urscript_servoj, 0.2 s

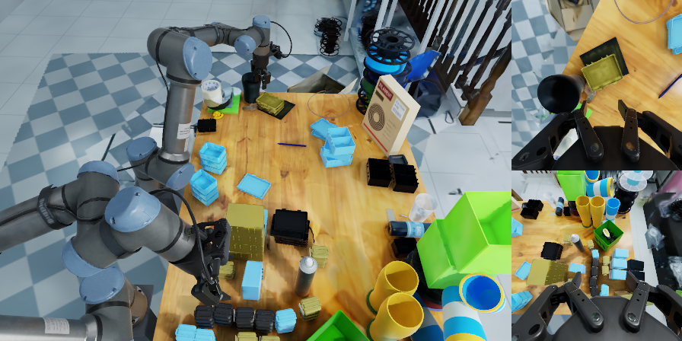R joints -72 -53 -112 -77 81 16, 369 -330 428, 48 -2 -88, -3 -100 1, 88. L joints -32 -116 -84 -70 90 27, 455 746 163, 0 0 -100, 51 -86 0, 65. Camera 426 -635 1159, 0 64 -77, 100 0 0
servoj([-1.2641, -0.9264, -1.9631, -1.3433, 1.4098, 0.2710]) # right
rq_move(0) # right
servoj([-0.5512, -2.0180, -1.4720, -1.2203, 1.5762, 0.4632]) # left
rq_move(67) # left

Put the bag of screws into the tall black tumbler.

servoj([-0.4462, -1.8944, -1.6059, -1.2127, 1.5758, 0.6120]) # left
rq_move(68) # left
